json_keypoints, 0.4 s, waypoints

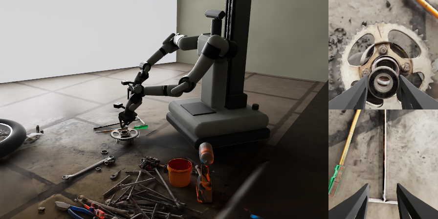R 384 -419 175, 48 6 -88, 15 -99 2, 35. L 503 -139 109, 21 -35 -91, -85 -53 0, 39. Camera 962 1672 887, -35 -87 -34, -93 37 0
{"right": {"points": [326.5, -426.7, 280.7, 379.3, -392.2, 174.9, 387.8, -446.8, 175.8]}, "left": {"points": [478.0, -97.5, 218.6, 478.2, -154.6, 108.9, 528.4, -123.3, 108.7]}}

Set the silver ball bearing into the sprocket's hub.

{"right": {"points": [326.8, -427.2, 280.7, 379.5, -392.1, 175.0, 388.2, -447.9, 175.8]}, "left": {"points": [477.0, -102.3, 204.5, 495.0, -148.7, 94.8, 511.8, -137.9, 94.8]}}
